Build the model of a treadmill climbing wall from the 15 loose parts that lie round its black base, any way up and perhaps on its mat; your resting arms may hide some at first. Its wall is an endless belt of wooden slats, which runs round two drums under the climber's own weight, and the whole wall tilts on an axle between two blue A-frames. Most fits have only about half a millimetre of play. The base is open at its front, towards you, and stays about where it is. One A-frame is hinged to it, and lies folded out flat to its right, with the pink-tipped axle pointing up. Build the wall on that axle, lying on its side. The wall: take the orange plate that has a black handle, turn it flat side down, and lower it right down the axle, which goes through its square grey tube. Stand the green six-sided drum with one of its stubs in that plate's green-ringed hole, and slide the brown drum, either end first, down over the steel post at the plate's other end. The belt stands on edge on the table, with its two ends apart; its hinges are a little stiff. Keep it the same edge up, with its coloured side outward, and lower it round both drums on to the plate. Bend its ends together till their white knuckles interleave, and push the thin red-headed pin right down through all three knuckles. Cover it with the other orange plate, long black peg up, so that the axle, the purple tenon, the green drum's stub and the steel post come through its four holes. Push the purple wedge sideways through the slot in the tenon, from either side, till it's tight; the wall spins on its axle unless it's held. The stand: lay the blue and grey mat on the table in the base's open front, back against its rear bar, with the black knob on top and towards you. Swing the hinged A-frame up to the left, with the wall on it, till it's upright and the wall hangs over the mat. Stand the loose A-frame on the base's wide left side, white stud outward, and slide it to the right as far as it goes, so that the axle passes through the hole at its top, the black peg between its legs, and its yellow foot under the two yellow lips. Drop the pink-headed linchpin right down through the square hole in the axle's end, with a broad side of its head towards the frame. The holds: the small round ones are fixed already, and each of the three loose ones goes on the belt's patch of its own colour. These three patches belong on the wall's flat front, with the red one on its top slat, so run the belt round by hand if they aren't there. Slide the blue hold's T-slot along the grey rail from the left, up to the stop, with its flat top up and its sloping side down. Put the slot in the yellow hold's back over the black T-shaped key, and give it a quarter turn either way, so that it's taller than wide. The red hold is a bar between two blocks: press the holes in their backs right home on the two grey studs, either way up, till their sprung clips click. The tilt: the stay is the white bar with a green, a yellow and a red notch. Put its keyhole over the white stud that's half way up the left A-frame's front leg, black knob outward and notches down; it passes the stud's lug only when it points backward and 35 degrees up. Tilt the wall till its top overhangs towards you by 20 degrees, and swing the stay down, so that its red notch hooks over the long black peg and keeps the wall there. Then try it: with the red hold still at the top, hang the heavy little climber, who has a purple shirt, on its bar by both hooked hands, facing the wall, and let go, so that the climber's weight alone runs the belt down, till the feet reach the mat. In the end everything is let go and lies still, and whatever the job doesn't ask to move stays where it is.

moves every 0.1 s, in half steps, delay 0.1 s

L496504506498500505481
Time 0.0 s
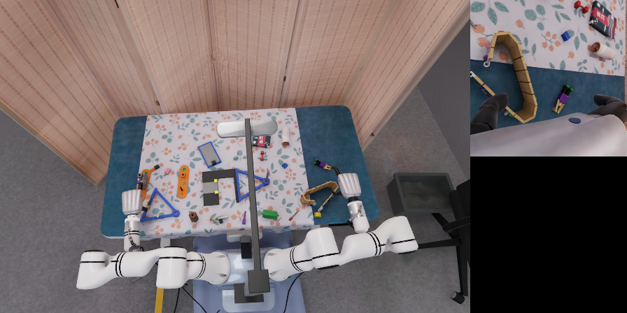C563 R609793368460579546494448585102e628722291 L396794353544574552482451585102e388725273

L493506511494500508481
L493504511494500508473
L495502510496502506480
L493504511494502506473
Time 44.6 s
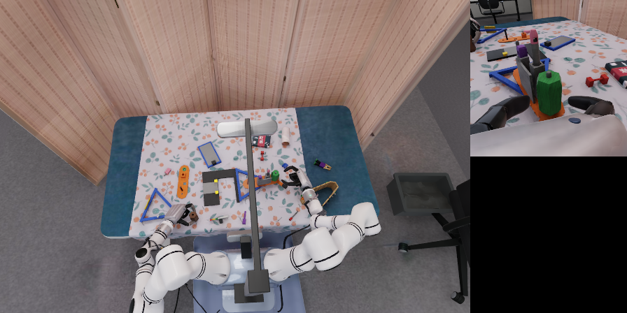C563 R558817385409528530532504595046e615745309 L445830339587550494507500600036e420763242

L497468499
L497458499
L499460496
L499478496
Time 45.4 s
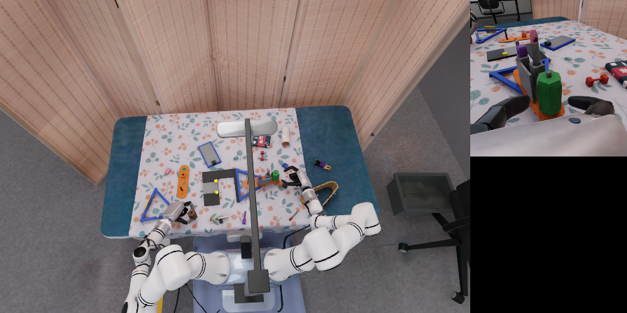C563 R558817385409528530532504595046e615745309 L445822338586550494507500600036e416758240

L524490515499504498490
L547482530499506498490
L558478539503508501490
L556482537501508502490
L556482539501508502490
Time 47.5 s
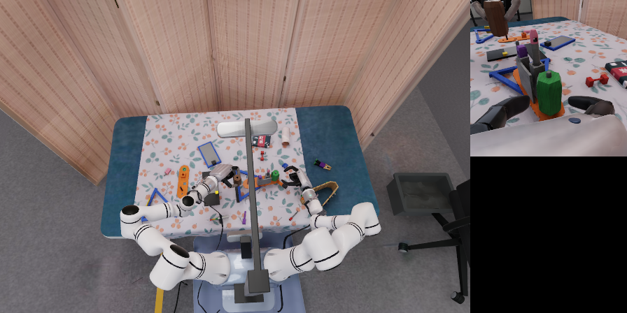C563 R558817385409528530532504595046e615745309 L500802375583550475529500596036e407739313

L539486520500504500490e533474544
L522490515
L518498515500502500490
L517502513
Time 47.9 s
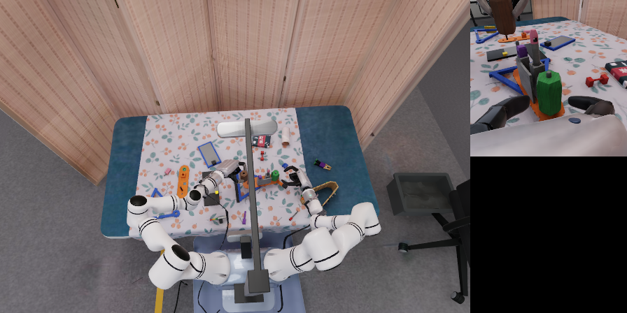C563 R558817385409528530532504595046e615745309 L507800379583550473531500595036e413735320

L518502508500504500490
L519500506
L515500507
L517502507
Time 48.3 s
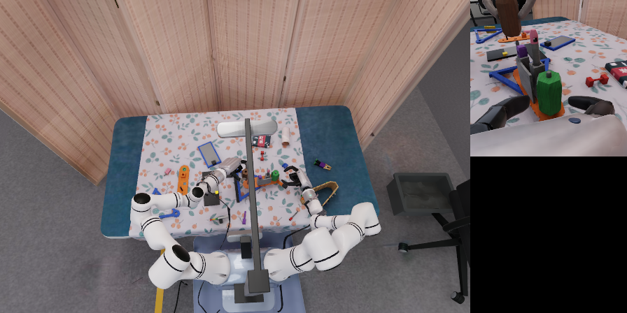C563 R558817385409528530532504595046e615745309 L509801381582550472532500595036e415735322

L515502507
L512500504
L509498501
L504498501
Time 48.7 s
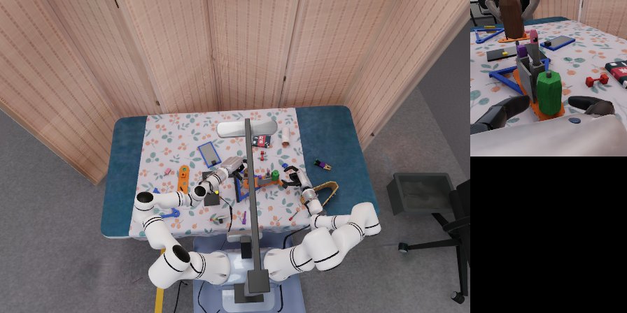C563 R558817385409528530532504595046e615745309 L511801382582550472532500595036e417736323

hold
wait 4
L503504497498498501490
L504510494498496501490
L502512495
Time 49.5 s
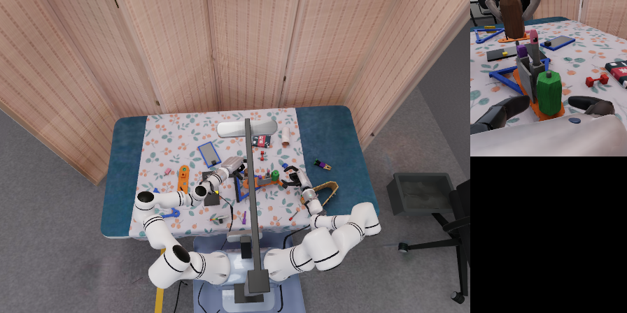C563 R558817385409528530532504595046e615745309 L512801382582550472531501595036e418736324

L501510496
L496510499
L496510501
L498512501
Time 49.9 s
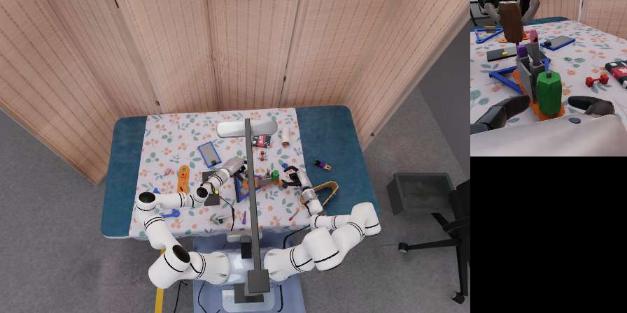C563 R558817385409528530532504595046e615745309 L512803382583549473531501595036e418738324

L499512498
L497514499
L497516499
L498512501
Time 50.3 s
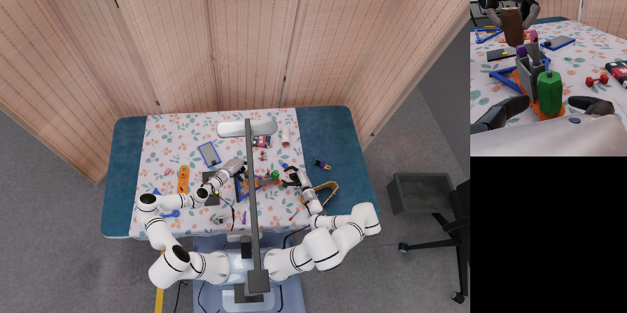C563 R558817385409528530532504595046e615745309 L512805382582550473531501595036e419740323

L500512500
L498514501
L497510499
L497510499
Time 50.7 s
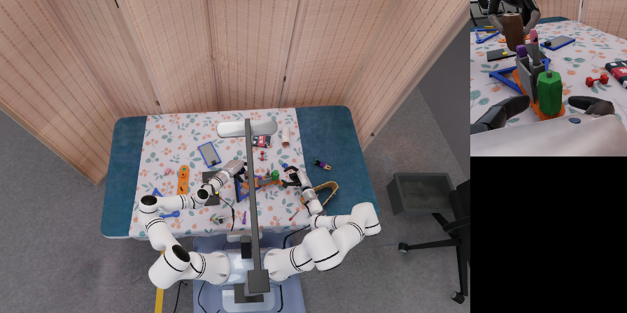C563 R558817385409528530532504595046e615745309 L512808382582550473531501595036e419742322

L498514501
L500512500
L500510500
L498512501
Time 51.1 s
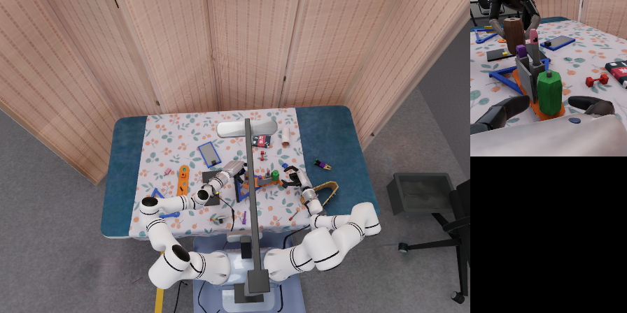C563 R558817385409528530532504595046e615745309 L512810382582550473531501595036e420744321

L497512499
L497512499
L499514498
L499512498
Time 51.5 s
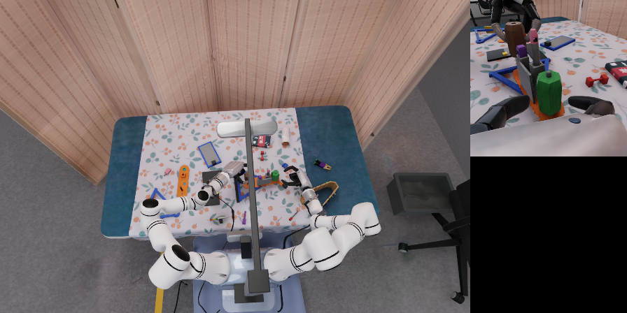C563 R558817385409528530532504595047e615745309 L512812382582550473531501595036e420746320

L499514498
L499516498
L499512496
L501512496
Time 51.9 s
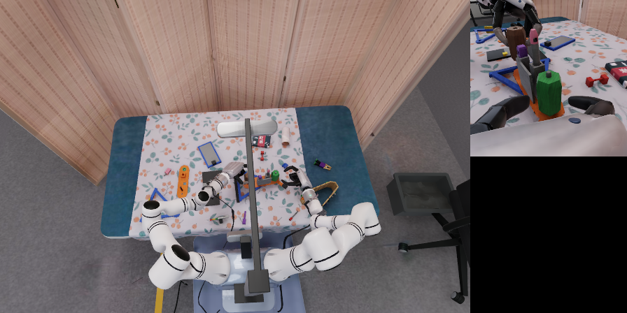C563 R558817385409528530532504595047e615745309 L512814382582550473531501595036e421749319

L499516496
L499514496
L501514496
L501518496
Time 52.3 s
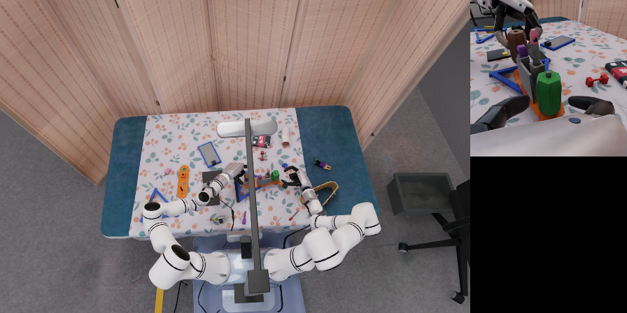C563 R558817385409528530532504595047e615745309 L512816383582550473531500595036e421751318

L501516496
L500514494
L500516494
L500514494
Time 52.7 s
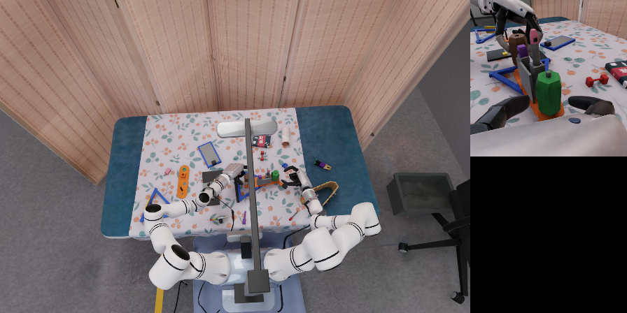C563 R558817385409528530532504595047e615745309 L512818383582550473530500595036e422753317

L501516496
L501518496
L500514494
L500514494
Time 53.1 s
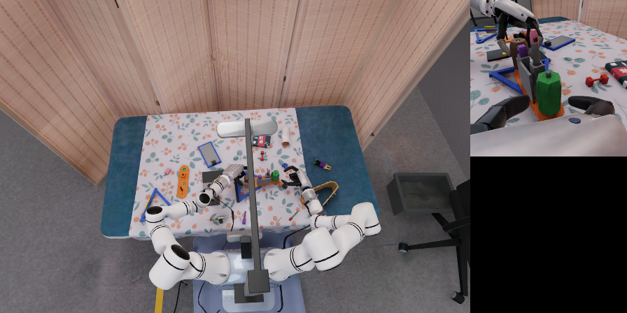C563 R558817385409528530532504595047e615745309 L512821383582550473530500595036e423755316

L501518496
L501516496e506504500
L501512496e503500501
L500510494
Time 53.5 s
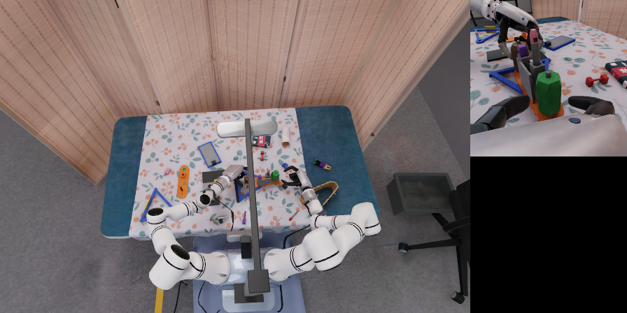C563 R558817385409528530532504595047e615745309 L512823383583549474530501595036e424757315

L500506494
L500504494
L501504496
L501504496
L501504496
L501504496
L499504496
L499502496
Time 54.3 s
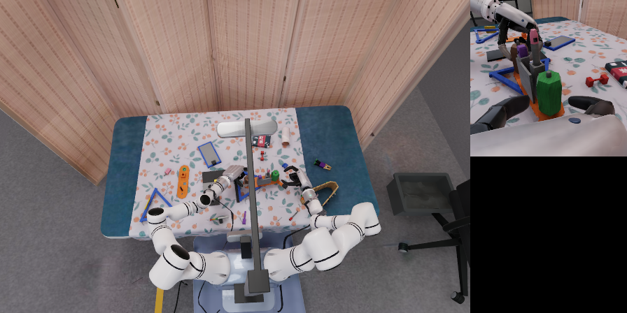C563 R558817385409528530532504595047e615744309 L512823382582550473531501595036e424757315

hold
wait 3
R513482506495494487500
R528464513492490473500
R538448518491488469493 L500502500498500501514
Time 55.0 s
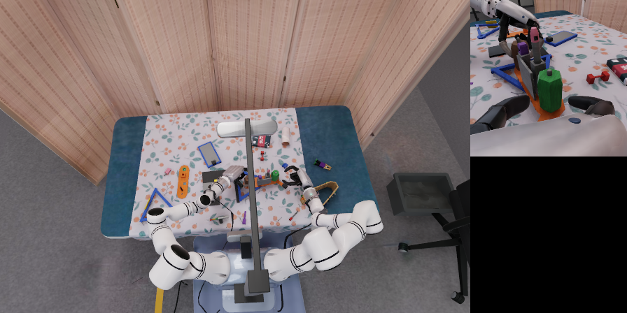C563 R560816386410535527530504595047e616739311 L512823382582550473531501595036e424757315

R539446514489486470493 L500502500498500501507
R542446511490484472482 L497502499501500502519
R543446508490484472484 L496500499501500502516
R547450502489482470500 L484488508500498500509
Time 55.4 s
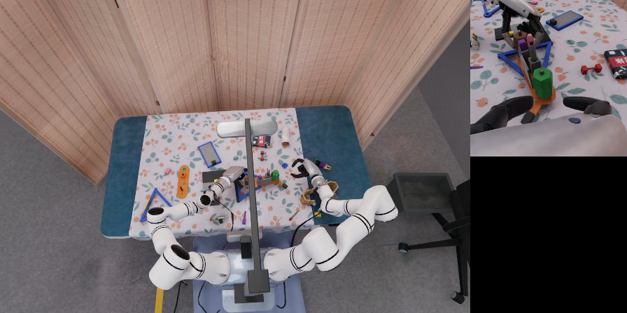C563 R568805388418555515521506598032e618717315 L512824381582550472531502595042e423756315

R549450502489480470500 L469480515
R554460498488480472500 L456474520
R556468495488478472500 L449468523
R559484492491476474500 L466478517
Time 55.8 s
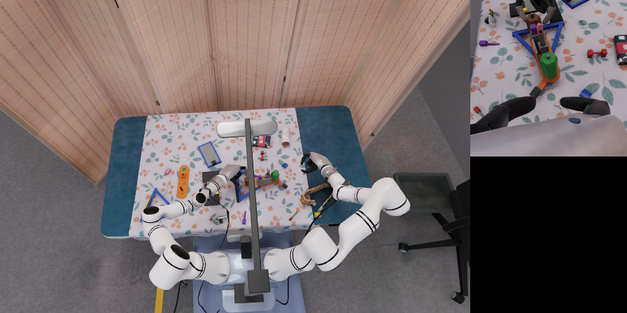C563 R578796388429571498509511599029e617699313 L506821383582550472531502595046e420753315

R558494490491474476500 L488490508
R553518483492474477500 L501496502
R537516491497484486500 L498498505
R536522489496482489500e541616437 L498498505
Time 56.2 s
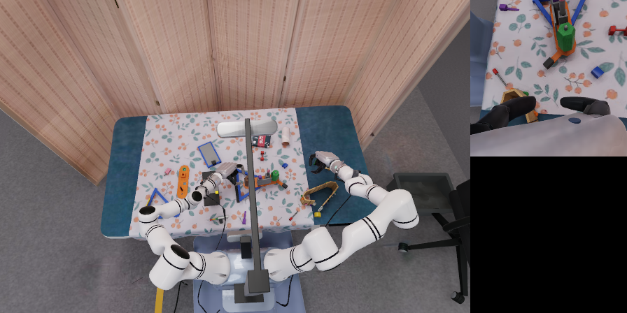C563 R588797385444581483493516598029e622703304 L504819384582550473531502595046e417751315

R540536486494474489500e525626451 L498496505
R535548479492476496500 L499496503
R518532485496488501500
R513528489498488501500
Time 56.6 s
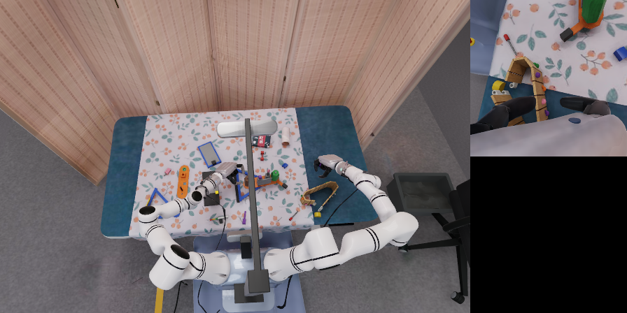C563 R596804382456585471477520595029e626723296 L504819384582550473530502595046e417751315

R519534489501482496500
R515538484499484498500
R509522488500490500500
R506518492501492502500
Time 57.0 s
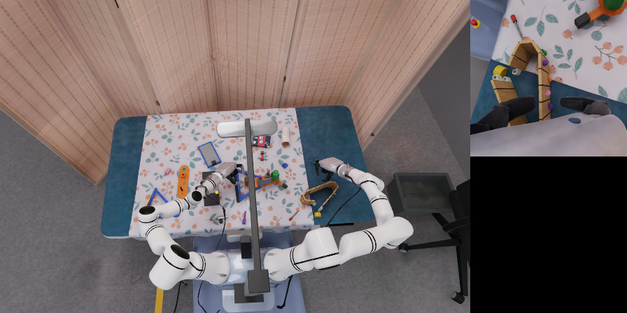C563 R600810380463587467466521592029e625731295 L503819385582550473530502595046e417751315

R508518493502490499500
R506518492500492500500
R504514494500494500500
R502514495500494500500
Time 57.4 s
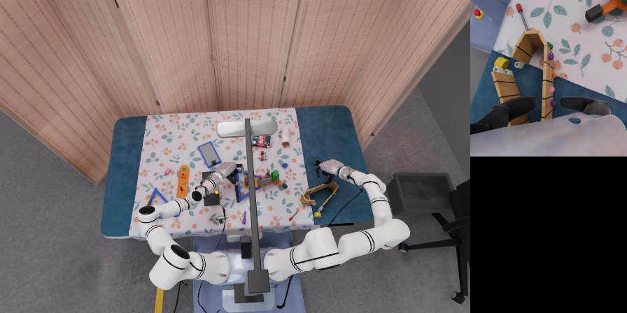C563 R602814378467588465460520589029e624735295 L503818384582550473530502595046e417751315

R502512495500492500500
R502512495500492500500
R501510497501494502500
R499506498
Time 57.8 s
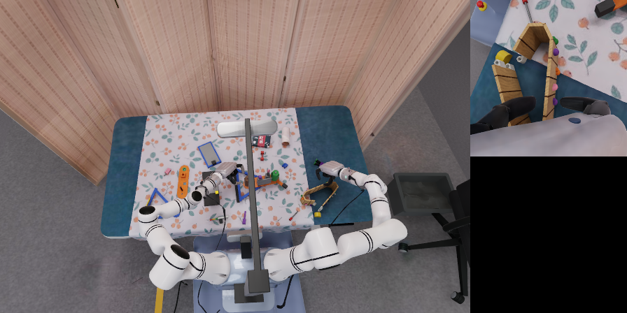C563 R603816377470588464455520587029e623738296 L503818384582550473530502595046e417751315

hold
hold
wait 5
R493518492
R486534486
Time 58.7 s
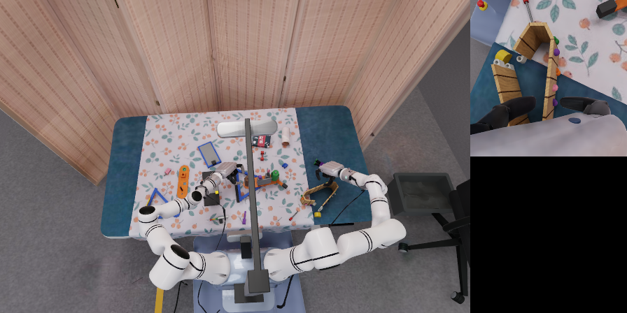C563 R603817377469588464455520587029e623739296 L503818384582550473530502595046e417751315

R487540481
R488536483
R492526488499500498482
R495520491499500498482
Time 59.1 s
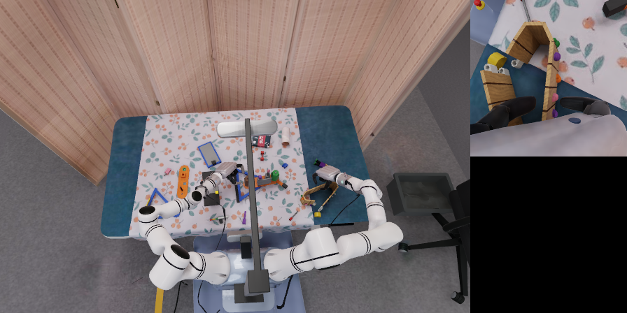C563 R600824374469588464454520587023e622743294 L503818384582550473530502595046e417751315

R499510498500500500486
R501504497500500500493
hold
hold
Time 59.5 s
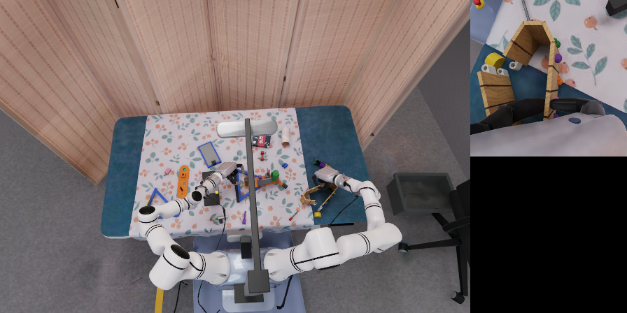C563 R600826374469588464454520587004e621744294 L503818384582550473530502595046e417751315

hold
R502484499
R502466499
R503456501
R504456501
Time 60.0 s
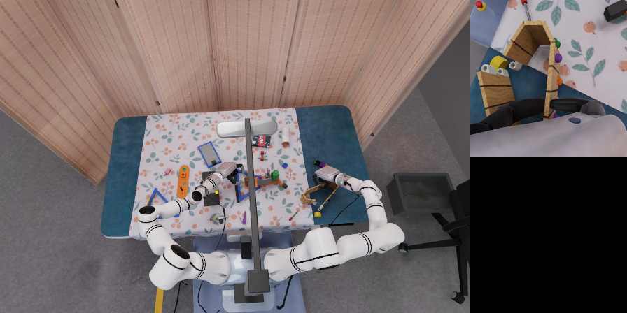C563 R599822374469588463454520587004e622741293 L503818384582550473530502595046e417751315

R504474501
R502490499
hold
hold
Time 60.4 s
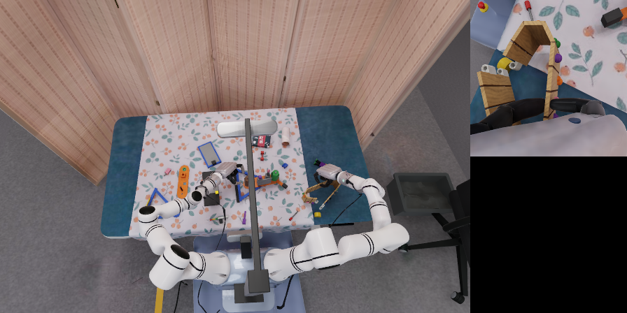C563 R600817374469588464454520587004e624738293 L503818384582550473530502595046e417751314

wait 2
R486478515 L474498492508498504500
R472456529 L448494485513496508500
R465442540 L432494482516492509500
R481464524 L455498488510494505500
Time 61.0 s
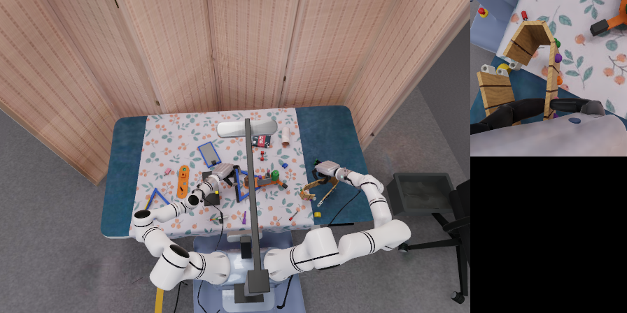C563 R596811377468587463455520587004e625734295 L497817382581554478529496596046e413752310

R473468514 L457498488508496506500
R455462510 L445492483513494508500
R444452516 L434494481516492509500
R466470512 L455498488508494506500
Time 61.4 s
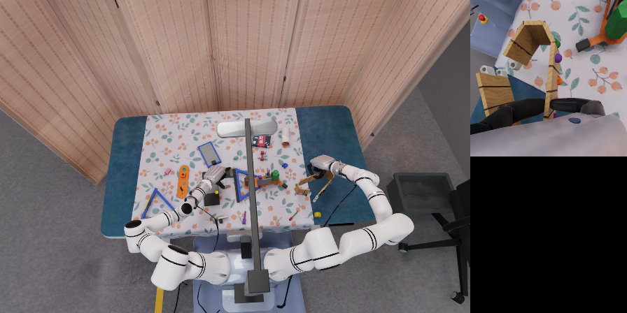C563 R588804380468587463455520587004e625727298 L487816379579560486526489596046e407753301

R465472508 L455496488510496505500
R451466505501502497500 L445492483515494507500
R437458508503502497500 L433496479516492509500e478502438
R463474505 L461494486508496506500e485496465
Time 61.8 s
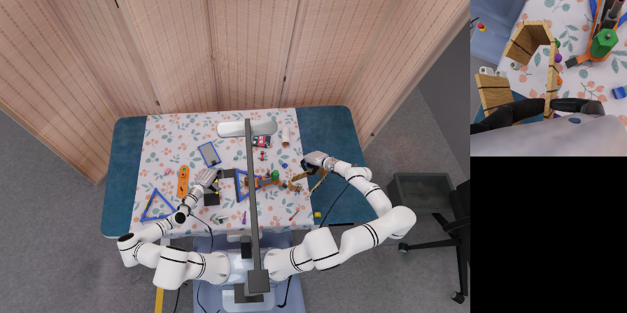C563 R579797382467587464457520588004e625719302 L477815376577564494522482596046e403754290

R463476505 L455498486510496509500
R448472504499504498500 L447492483513494506500
R434462505e468416541 L431494480516494509500
R463476503504496494500e475442526 L457498486512496509500
